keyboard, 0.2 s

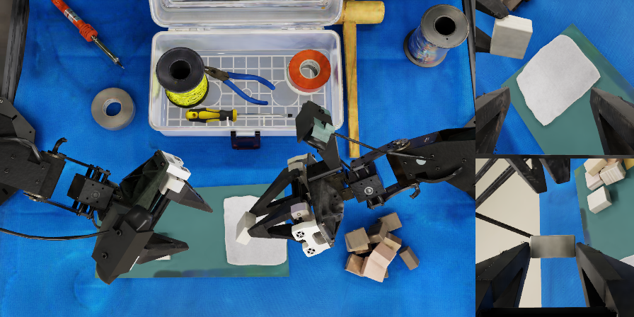R 22 620 41, -87 38 -31, 5 70 71, 33. L -64 625 34, 75 62 -25, -54 33 -77, 55. Camera 785, -1 98 20, 100 1 0

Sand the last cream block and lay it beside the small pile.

R> x33 L> d7 r7 w4 i2 e3 l7
